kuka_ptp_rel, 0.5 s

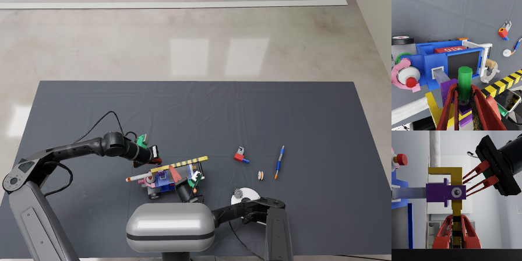R joints -6 159 -47 -133 -78 164, 390 40 223, 88 48 2, -1 -2 100, 12. L joints -42 143 -64 -3 58 -87, 417 90 231, 5 -51 -86, 17 -84 51, 12. Camera 65 -30 1208, 45 -3 -89, -3 -100 2

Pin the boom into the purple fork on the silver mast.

R: GRIP(0.0)
L: PTP_REL {A1 0.01, A2 -0.15, A3 0.87, A4 0.51, A5 -0.05, A6 -0.87}
L: GRIP(0.0)
